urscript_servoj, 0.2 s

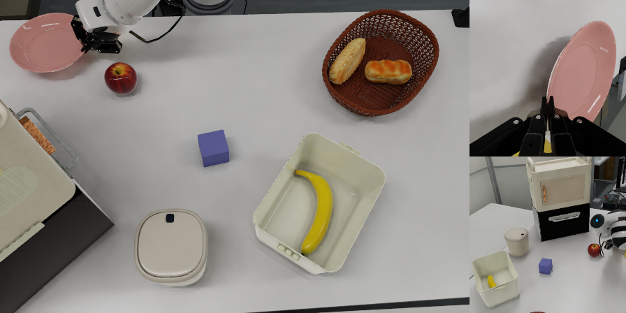R joints -14 -2 -9 -143 -62 134 35, 398 -292 54, -9 -64 -76, -15 -75 65, 4. Camera 1068 88 858, -42 1 -91, -2 100 2
servoj([-0.2434, -0.0415, -0.1516, -2.5019, -1.0736, 2.3323, 0.6174])
rq_move(242)

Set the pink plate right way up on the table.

servoj([-0.2365, -0.1002, -0.1465, -2.5037, -1.0159, 2.2776, 0.5338])
rq_move(254)
